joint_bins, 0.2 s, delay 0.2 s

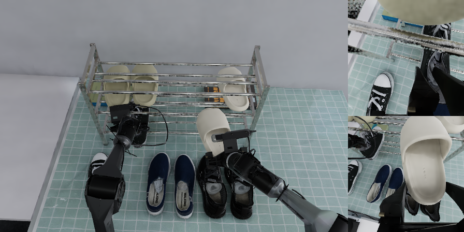R joints 48 87 -80 -24 57 43, 311 -61 250, 59 14 -79, 22 -98 -1, 93. L joints -8 106 -87 19 45 -29, 483 303 147, 51 18 -84, 24 -97 -6, 34. Camera -191 85 1126, 60 3 -80, 4 -100 0

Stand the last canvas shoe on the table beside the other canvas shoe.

125 111 149 126 126 130 190 128 128 129 129 128 128 0
